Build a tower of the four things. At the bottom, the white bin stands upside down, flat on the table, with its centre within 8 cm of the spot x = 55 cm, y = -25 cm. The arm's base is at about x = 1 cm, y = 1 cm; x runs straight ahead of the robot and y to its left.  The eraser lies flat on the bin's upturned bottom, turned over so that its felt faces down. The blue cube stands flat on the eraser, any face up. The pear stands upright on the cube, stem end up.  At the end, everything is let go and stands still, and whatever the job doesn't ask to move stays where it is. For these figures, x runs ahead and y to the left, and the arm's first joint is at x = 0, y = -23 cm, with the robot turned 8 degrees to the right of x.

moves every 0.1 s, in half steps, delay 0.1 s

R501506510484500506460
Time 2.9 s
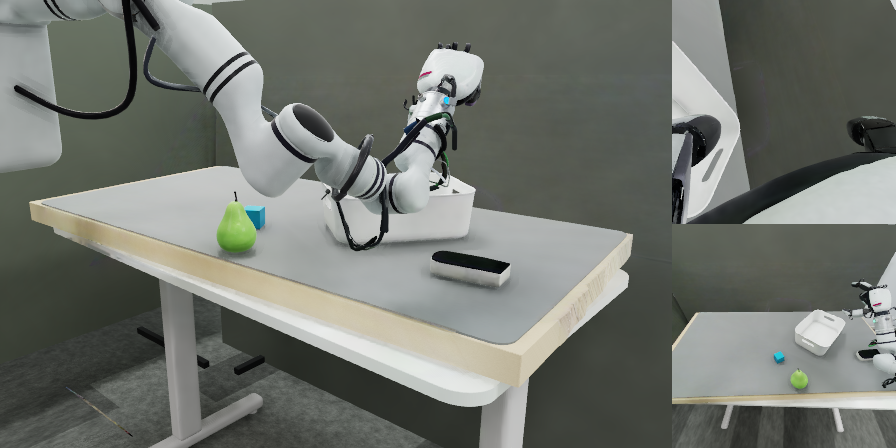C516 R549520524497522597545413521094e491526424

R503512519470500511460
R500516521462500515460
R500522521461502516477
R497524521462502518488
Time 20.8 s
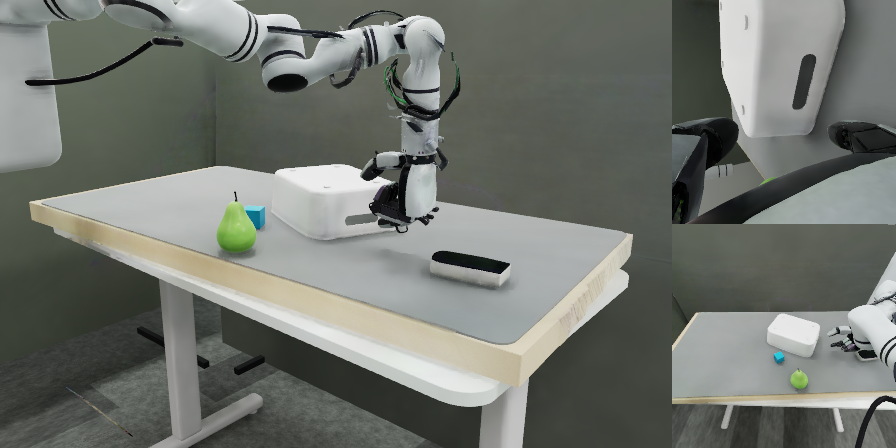C516 R522565514450544575533589470069e484504484

R515500484486470481500
R515500484486470478500
R514502482486472478500
R514502482486472478500
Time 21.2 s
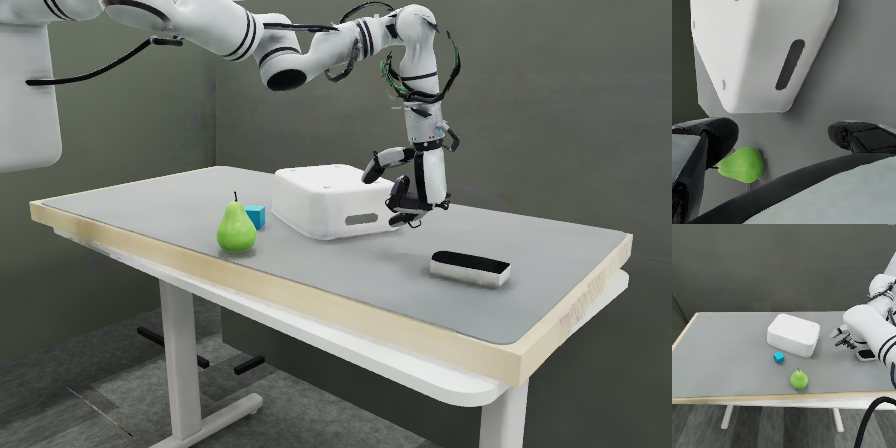C516 R525564510443560556554579471069e482504486

R515504481484470479500
R514504482484470479500
R515506481486472478500
R515506481487472479500
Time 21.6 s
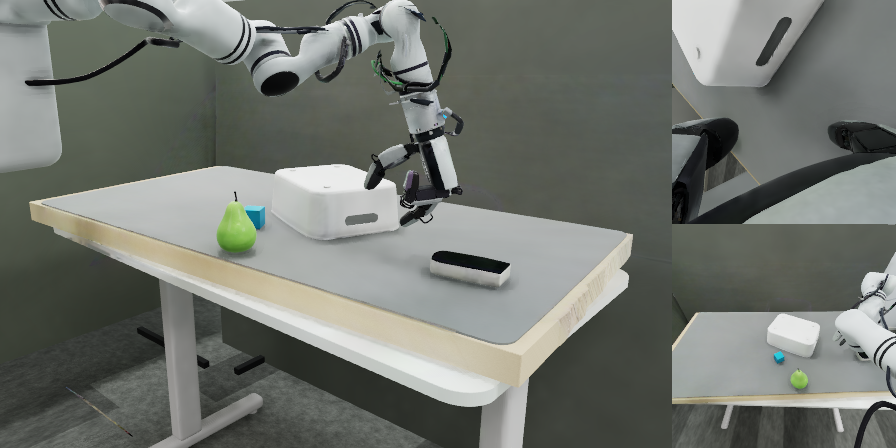C516 R527565506443574536571566477069e478507487

R514506482487472479500
R514506485486470478500
R512506484486470478500e478538490
R512506484487470479500e478538487
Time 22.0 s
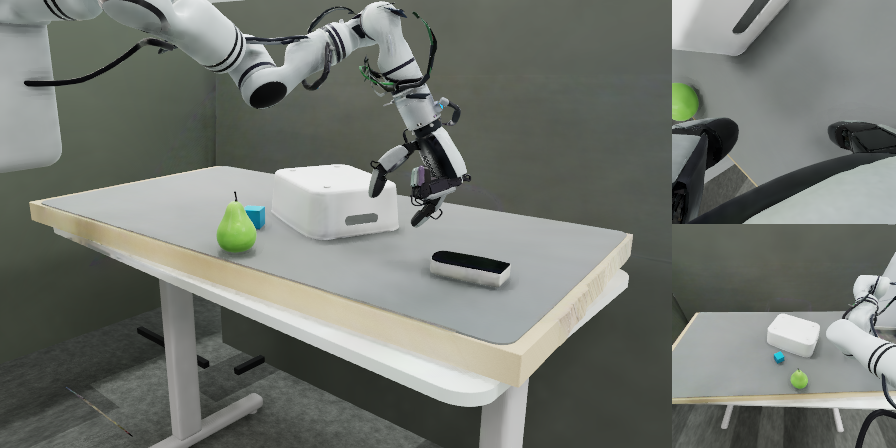C516 R531565503450585516584552488069e473512487

R514508480486470481500
R514508482487472479500
R514506482487472479500
R511506482487470479500
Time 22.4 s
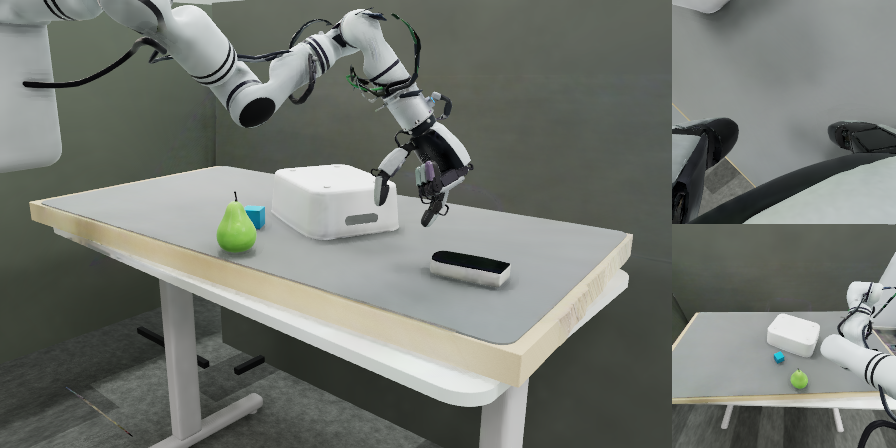C516 R533566499459591499591541501069e468519485

R512506484486470478500
R512508484486472478500
R512508481487470479500
R513506478487470479500
